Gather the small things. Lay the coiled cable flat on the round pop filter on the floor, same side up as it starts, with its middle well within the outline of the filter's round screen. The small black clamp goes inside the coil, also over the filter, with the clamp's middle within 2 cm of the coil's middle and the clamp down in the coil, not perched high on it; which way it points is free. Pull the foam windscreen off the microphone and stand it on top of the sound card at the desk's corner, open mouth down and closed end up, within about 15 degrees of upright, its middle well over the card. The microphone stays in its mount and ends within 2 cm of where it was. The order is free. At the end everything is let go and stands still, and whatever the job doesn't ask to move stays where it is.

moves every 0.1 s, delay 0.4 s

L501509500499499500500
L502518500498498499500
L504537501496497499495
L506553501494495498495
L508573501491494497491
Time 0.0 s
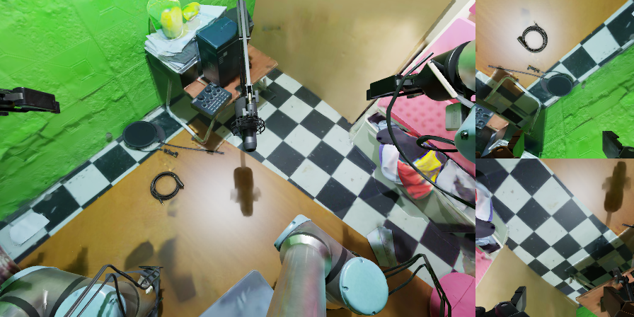C564 R588589339497587549400501491087 L407589323494587549401499489087

L509589501489492497491
L511600501488492496490
L511607501487491496492
L512611501487491496490
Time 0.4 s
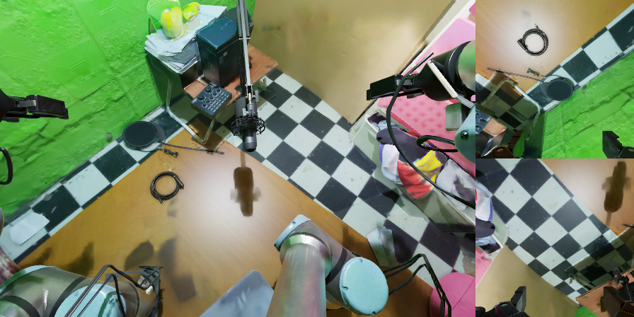C564 R588589339497587549400501491087 L407596323493588547401500487086

L512612501487490496491
L512613500487490496490
L512613500487490496491
L512613499487490496490
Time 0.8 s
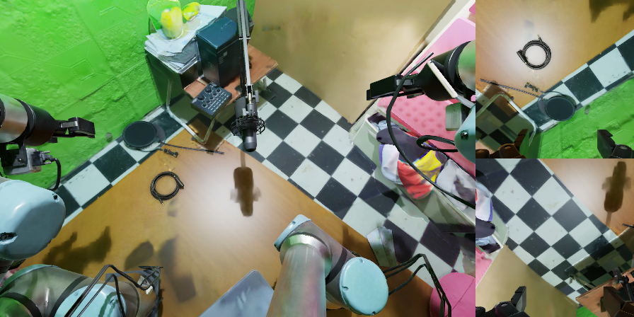C564 R588589339497587549400501491087 L410619323493592538402501480077

L512613499487490496491
L512613499486490496490
L512613499486490496491
L512612499486490495490
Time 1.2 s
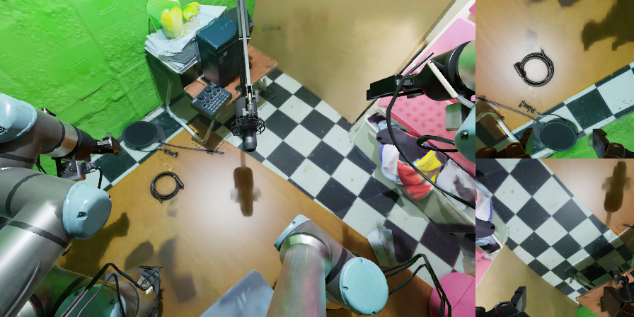C564 R588589339497587549400501491087 L413646324494596527404502472068

L511612499487490495491
L510602499488491496492
L509593498489492496493
L507575498491493497495
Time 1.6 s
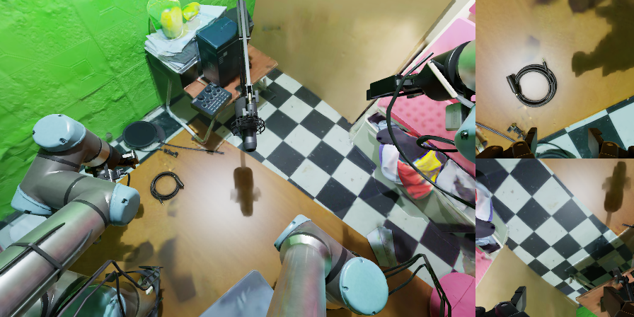C564 R588589339497587549400501491087 L416673325496599515407501464059

L506560498493495498500
L504540498495496499500
L503525500497498499500
L502513500
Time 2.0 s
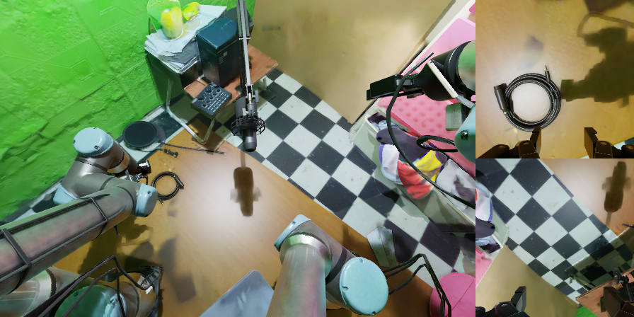C564 R588589339497587549400501491087 L418698325498600505410501457051

L501507501
L500503501
hold
hold
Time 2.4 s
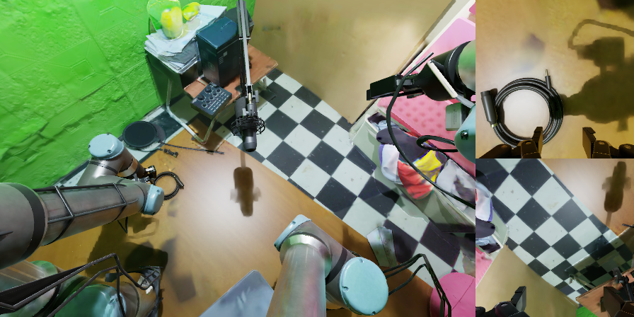C564 R588589339497587549400501491087 L419709324500600500411500454049

hold
hold
hold
hold
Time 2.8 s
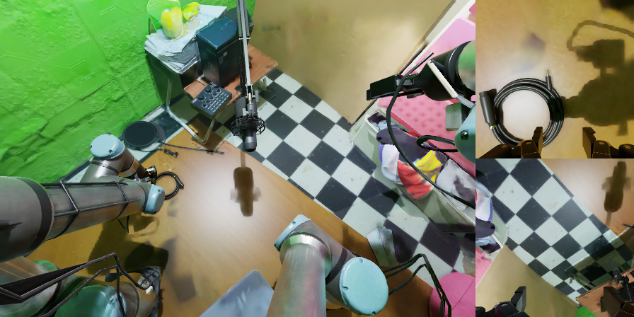C564 R588589339497587549400501491087 L420710325500600500411500454049

L502506499
L504512499
L505525499
L507536498
L505543499
L504546499
L502542498
L501536498
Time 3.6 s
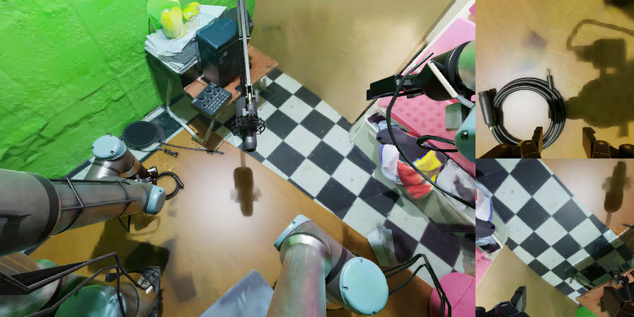C564 R588589339497587549400501491087 L420713325500600500411500454049

L501525498
L501516499
L501508500
L501504500
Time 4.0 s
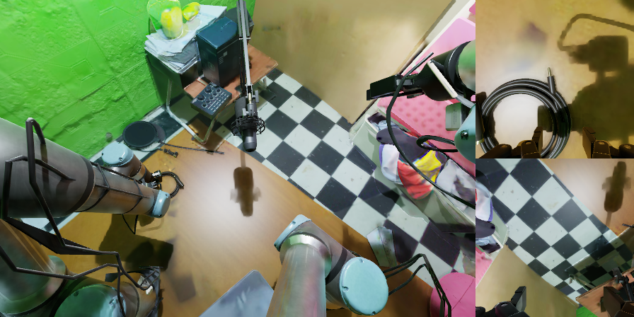C564 R588589339497587549400501491087 L421723325500600500411500454049

hold
hold
hold
hold
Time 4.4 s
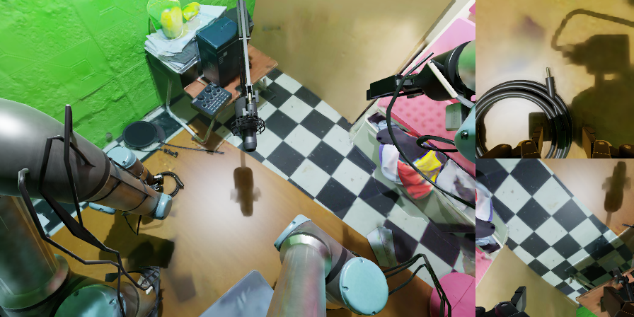C564 R588589339497587549400501491087 L421728325500600500411500454049

hold
L500500500500500500460
L499500500500500500460
L499500500500500500460
hold
L499500500500500500462
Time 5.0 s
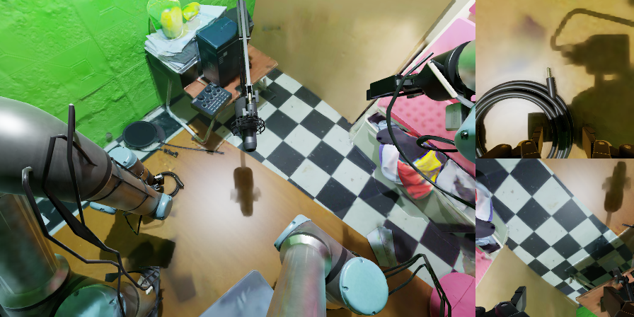C564 R588589339497587549400501491087 L422728325500600500411500454049

L500500500500500500475
L500500500500500500475
L500500500500500500475
hold
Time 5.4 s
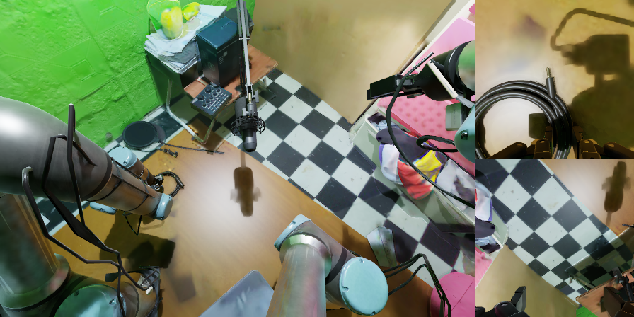C564 R588589339497587549400501491087 L421728325500600500411500454025

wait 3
L500491500500499501490
L500483500501498501490
L498464504501495502490
L496448507501493503490
L485443526502490504490
L474442545502487505490
L462455566502486505490
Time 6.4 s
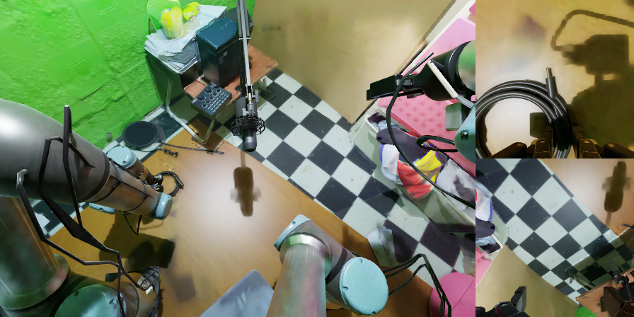C564 R588589339497587549400501491087 L421727325500600500411500453025

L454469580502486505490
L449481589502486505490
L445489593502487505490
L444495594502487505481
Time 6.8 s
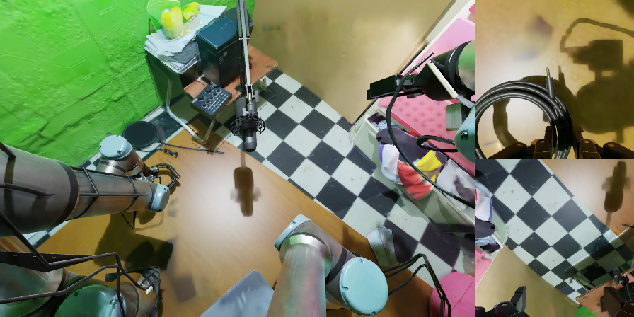C564 R588589339497587549400501491087 L418715330497600501415497447025

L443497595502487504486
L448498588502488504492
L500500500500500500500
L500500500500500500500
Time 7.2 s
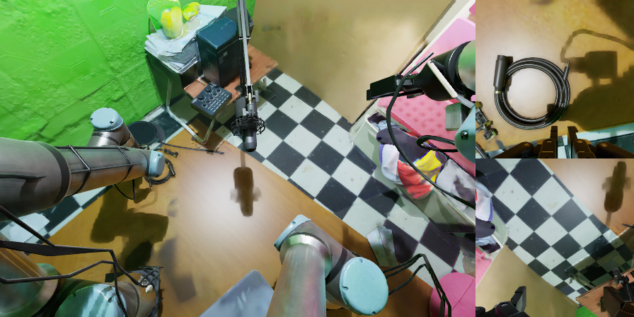C564 R588589339497587549400501491087 L407709350492600502422495437011

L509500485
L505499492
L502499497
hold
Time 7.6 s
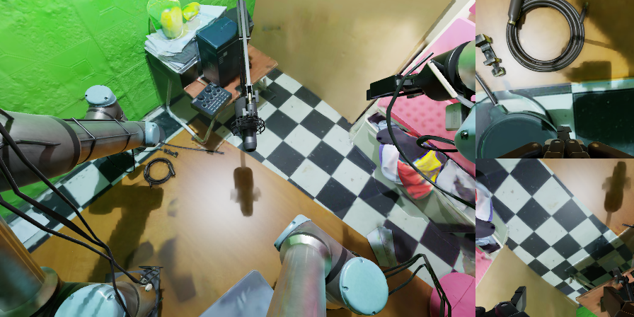C564 R588589339497587549400501491087 L397708368489599502428494431000

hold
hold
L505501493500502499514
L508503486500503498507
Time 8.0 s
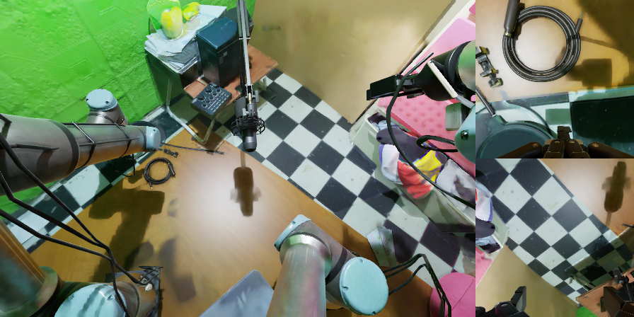C564 R588589339497587549400501491087 L398708365490599502427494432000

L517507471499507497522
L524510458498510495522
L531514445498513494530
L536517435497515493531
L533525439498514493531
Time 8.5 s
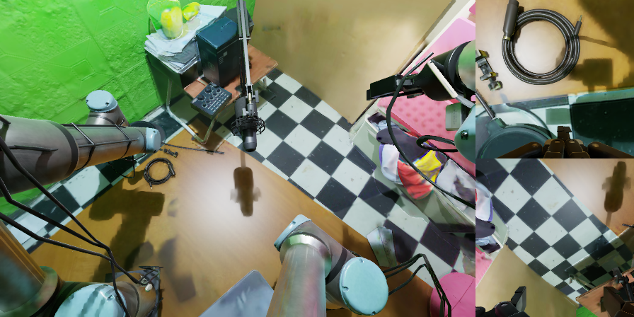C564 R588589339497587549400501491087 L399709363491600502426494433005

L529533446498512494526
L520539462499508495516
L513544476499505497508
L507542486499503498500
